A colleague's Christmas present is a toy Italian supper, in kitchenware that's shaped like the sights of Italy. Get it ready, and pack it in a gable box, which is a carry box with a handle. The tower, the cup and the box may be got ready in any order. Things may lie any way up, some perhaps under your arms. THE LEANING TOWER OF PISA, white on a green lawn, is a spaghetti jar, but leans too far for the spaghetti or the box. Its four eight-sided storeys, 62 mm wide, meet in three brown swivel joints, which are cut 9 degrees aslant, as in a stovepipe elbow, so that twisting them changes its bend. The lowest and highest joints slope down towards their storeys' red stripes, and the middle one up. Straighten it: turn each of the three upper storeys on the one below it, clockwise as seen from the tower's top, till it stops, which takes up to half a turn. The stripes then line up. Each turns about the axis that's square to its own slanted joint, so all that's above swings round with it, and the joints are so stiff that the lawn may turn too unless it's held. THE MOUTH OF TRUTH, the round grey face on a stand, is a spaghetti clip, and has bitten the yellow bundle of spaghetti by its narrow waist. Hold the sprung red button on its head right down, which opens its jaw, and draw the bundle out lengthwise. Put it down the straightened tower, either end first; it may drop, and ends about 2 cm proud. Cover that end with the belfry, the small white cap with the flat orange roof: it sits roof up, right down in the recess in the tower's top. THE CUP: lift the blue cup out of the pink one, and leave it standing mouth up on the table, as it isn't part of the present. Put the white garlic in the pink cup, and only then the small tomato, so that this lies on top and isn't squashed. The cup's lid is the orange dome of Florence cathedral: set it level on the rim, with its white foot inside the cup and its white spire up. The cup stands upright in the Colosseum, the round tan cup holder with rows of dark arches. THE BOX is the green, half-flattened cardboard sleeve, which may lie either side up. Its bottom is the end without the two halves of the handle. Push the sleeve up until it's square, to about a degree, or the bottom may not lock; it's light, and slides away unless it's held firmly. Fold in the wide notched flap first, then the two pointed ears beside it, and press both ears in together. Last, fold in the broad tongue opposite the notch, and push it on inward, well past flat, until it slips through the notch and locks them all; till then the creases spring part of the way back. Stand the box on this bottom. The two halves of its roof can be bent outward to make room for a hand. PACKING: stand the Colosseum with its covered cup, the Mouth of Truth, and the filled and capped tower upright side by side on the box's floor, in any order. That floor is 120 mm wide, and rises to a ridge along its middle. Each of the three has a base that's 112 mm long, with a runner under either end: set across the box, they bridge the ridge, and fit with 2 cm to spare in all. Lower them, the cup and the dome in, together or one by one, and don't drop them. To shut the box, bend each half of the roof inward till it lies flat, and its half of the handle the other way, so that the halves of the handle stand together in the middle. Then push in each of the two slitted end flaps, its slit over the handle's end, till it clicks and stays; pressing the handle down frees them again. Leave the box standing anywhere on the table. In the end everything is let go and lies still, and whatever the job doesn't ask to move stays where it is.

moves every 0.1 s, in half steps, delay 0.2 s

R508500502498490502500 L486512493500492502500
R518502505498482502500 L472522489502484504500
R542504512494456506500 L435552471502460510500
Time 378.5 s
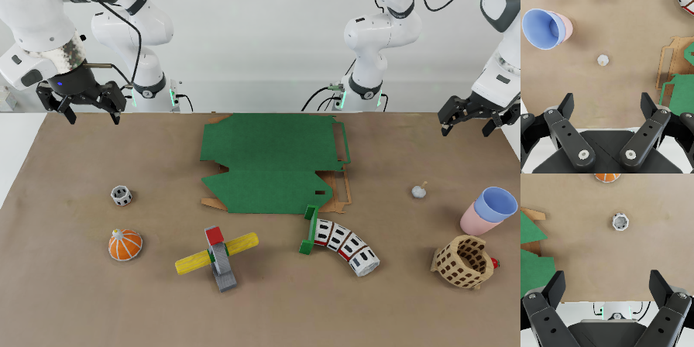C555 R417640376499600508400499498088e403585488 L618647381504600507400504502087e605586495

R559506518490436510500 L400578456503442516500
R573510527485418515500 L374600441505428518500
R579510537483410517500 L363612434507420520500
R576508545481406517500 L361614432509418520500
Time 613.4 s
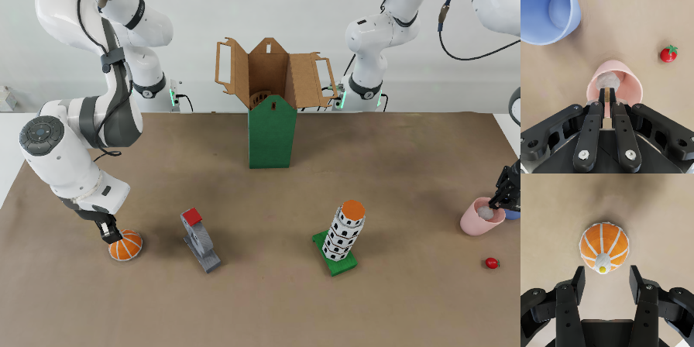C555 R418695340501600502548501412051e401600456 L657697365499600501474501404009e619596473

L503552480
L503542480
L503534480
L503524480
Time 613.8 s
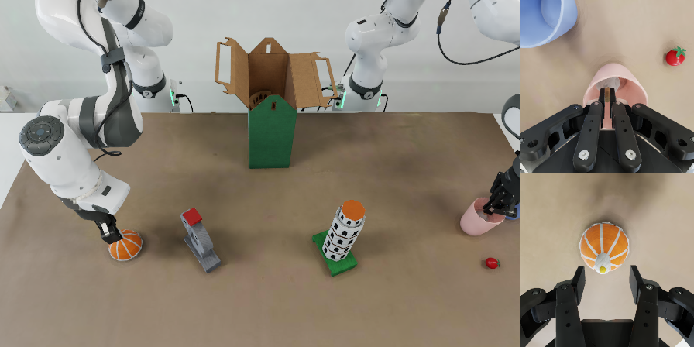C555 R418695340501600502548501412051e401600456 L657703365499600502474501404009e619597471

L503518480
L503514482
L501512482
L501512484
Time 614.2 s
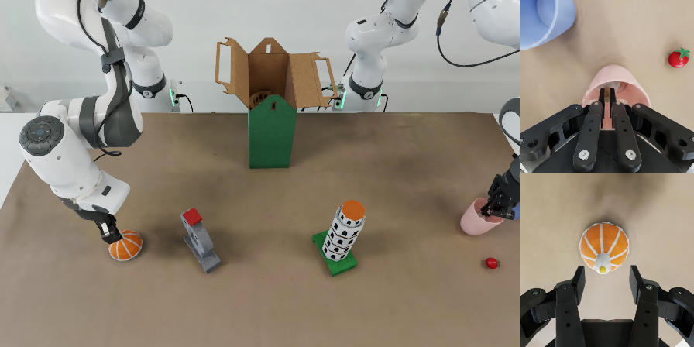C555 R418695340501600502548501412051e401600456 L657704364499600501474501404009e619598471

L501508486
L502504488
L502498490
L502496494
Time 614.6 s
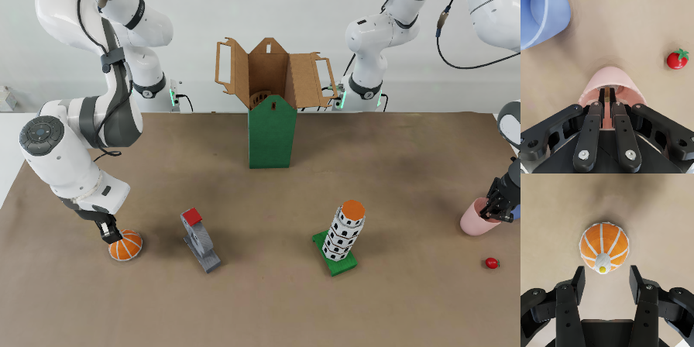C555 R418695340501600502548501412051e401600456 L657706363499600501473501404009e620599470

L500496498
hold
L498498504
L498500504
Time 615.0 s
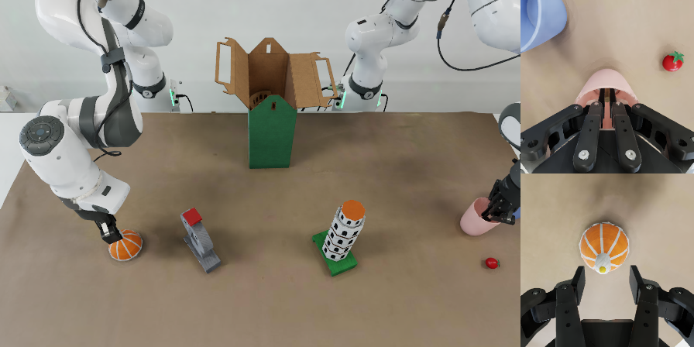C555 R418695340501600502548501412051e401600456 L657706362499600500473500404009e620599469

L498500504
L498500504
hold
hold
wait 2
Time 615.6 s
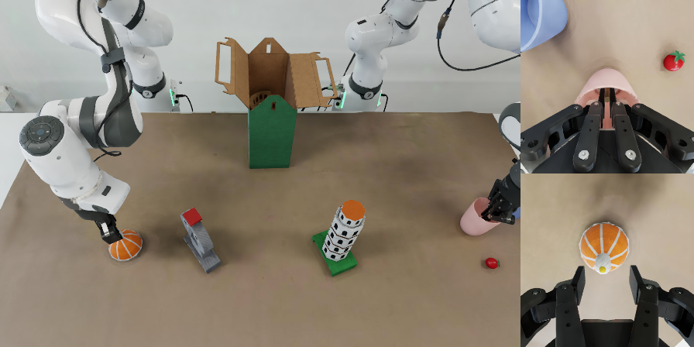C555 R418695340501600502548501412051e401600456 L657706362499600501474501404009e620599469

hold
L500498500500498500514
L500498500500498500510
L500498500500500500510
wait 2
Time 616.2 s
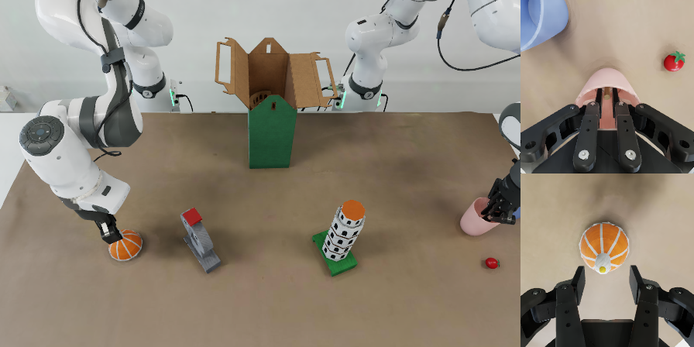C555 R418695340501600502548501412051e401600456 L657706362499600501474501403021e620599469

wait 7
L500488502
L500474502
L500440502
L500408502
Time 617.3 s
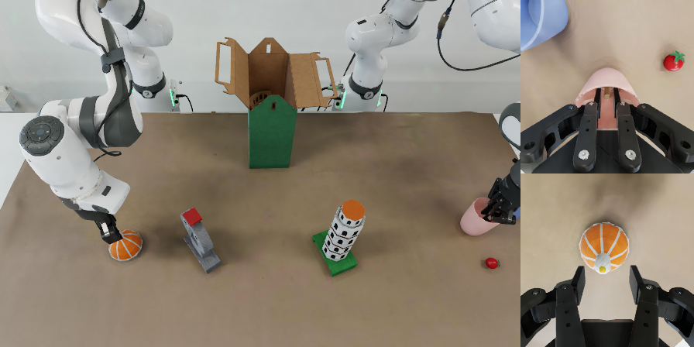C555 R418695340501600502548501412051e401600456 L657705362499600501474501403019e620599469

L501396472498518500500
L500398442498534500500
L502452398498560500500
L507508364498576500500
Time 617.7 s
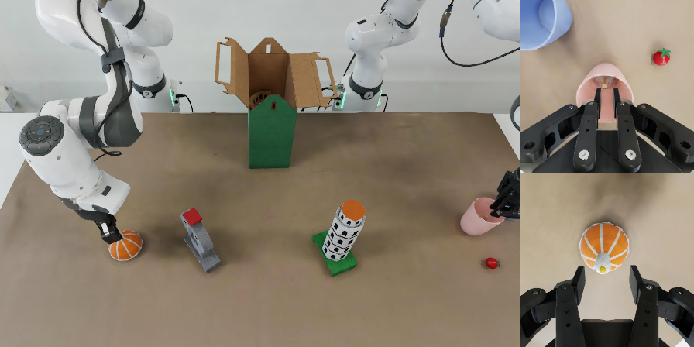C555 R418695340501600502548501412051e401600456 L657692359499600501469500405019e620600468

L513584362500584498536
L521640375502586496536
L524638407502570496535
L523610429500554496523
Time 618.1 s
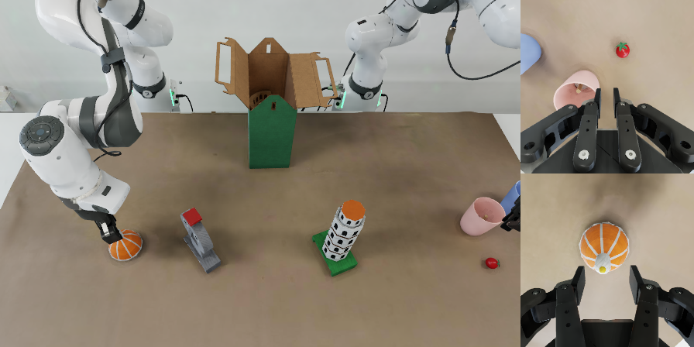C555 R418695340501600502548501412051e401600456 L655694344498600500435499424031e623608459

L522556453498532496511
L519514471496520496500
L517492483496512494500
L514486491496508494500
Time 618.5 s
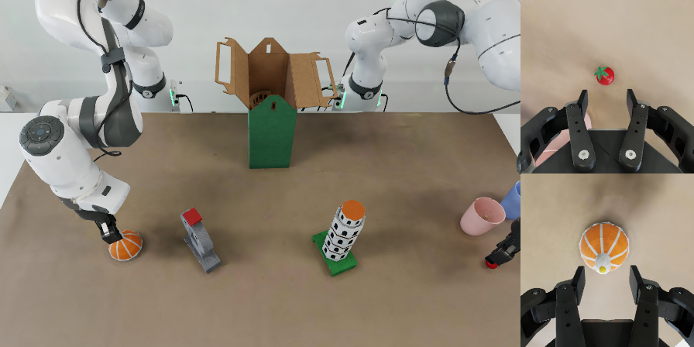C555 R418695340501600502548501412051e401600456 L656710336497600502421499438054e626619450

L512492494498506494500
L512496498500506494500
L508498498500506496500
L506500500
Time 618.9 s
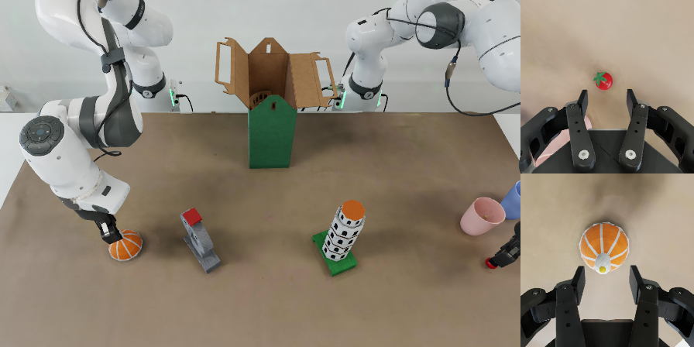C555 R418695340501600502548501412051e401600456 L657708335499600501420500440054e626620449

hold
hold
hold
hold
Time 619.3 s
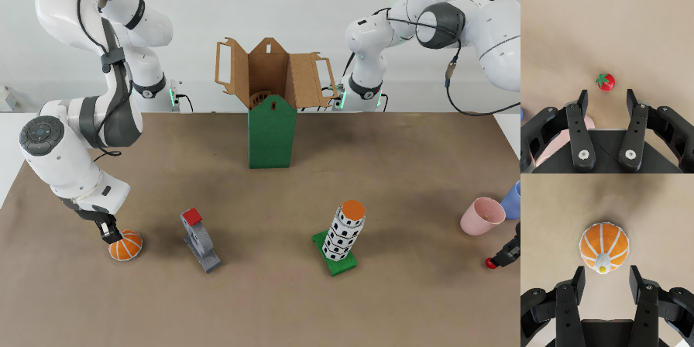C555 R418695340501600502548501412051e401600456 L658708335500600501419500441054e627620449

hold
L500508498
L500512498
L500530498
L500546498
L502558498
L502564498
L502554498
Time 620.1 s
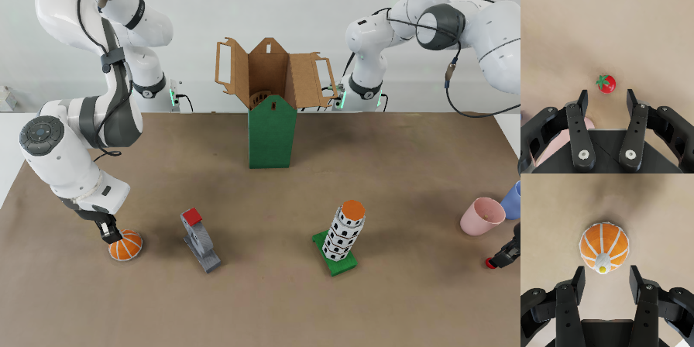C555 R418695340501600502548501412051e401600456 L658712335500600501419501442054e627621448

L502540498
L502522500
L502510500
hold
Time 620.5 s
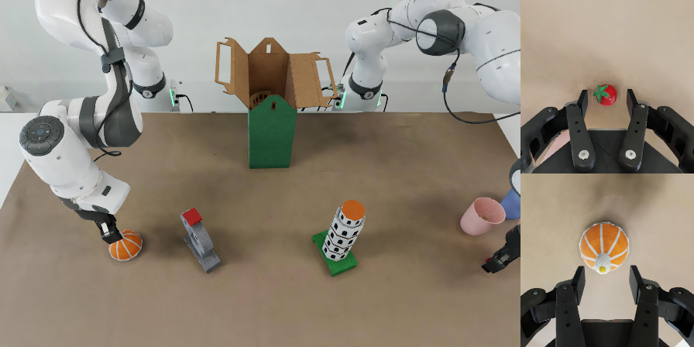C555 R418695340501600502548501412051e401600456 L658719335499600502419500442054e628624447

hold
hold
hold
hold
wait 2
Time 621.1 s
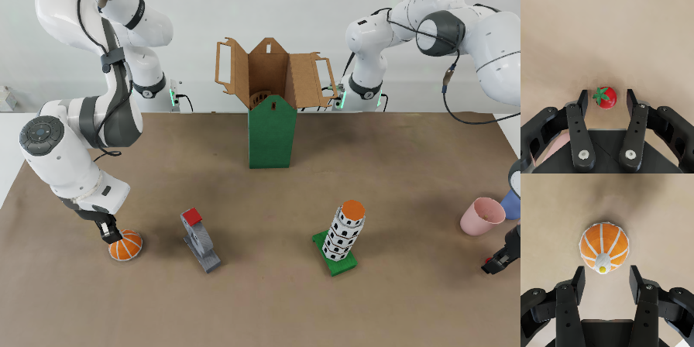C555 R418695340501600502548501412051e401600456 L658719335500600501419500442054e628624447

L500498504
L500496504500498500460
L500496502500498500460
L500494502500498500460
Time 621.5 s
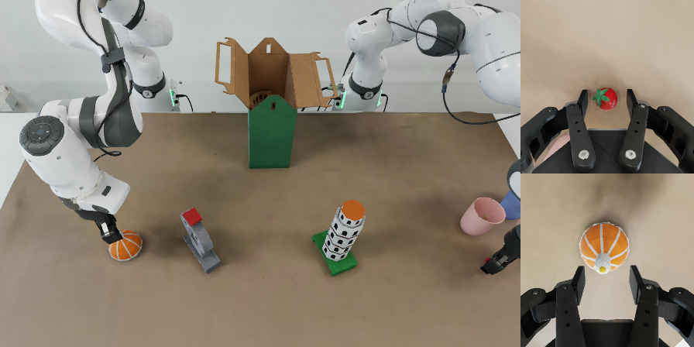C555 R418695340501600502548501412051e401600456 L658720335500600501419500442054e628624447

L500494502500498500461
L498496504500498500466
L498498504500498500466
L498500502500498500466
